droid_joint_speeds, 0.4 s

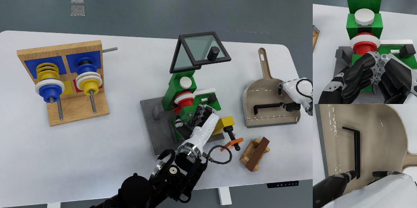R joints 41 -41 12 52 -114 -12 -14, 475 -429 67, 25 6 -97, 96 10 25, 28, tips -33 99 196, -38 152 215, -44 110 161, -64 116 153, -85 122 146. L joints -24 -5 -25 -83 -135 -23 -1, 383 -38 129, 68 13 -73, 19 -98 0, 62, tips 39 95 193, 41 187 204, 46 120 151, 68 124 144, 89 128 137. Camera 146 195 762, 39 -19 -90, -7 -98 18

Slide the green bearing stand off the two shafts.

[0.00, 0.00, 0.00, 0.00, 0.00, 0.00, 0.00, 0.66, 0.000, 0.000, 0.000, 0.000, 0.000, 0.000, 0.000, 0.000, 0.000, 0.000, 0.000, 0.000, 0.000, 0.000, 0.000, 0.04, -0.07, -0.13, 0.16, 0.09, 0.18, 0.01, 0.34, 0.000, 0.000, 0.000, 0.000, 0.000, 0.000, 0.000, 0.000, 0.000, 0.000, 0.000, 0.000, 0.000, 0.000, 0.000]
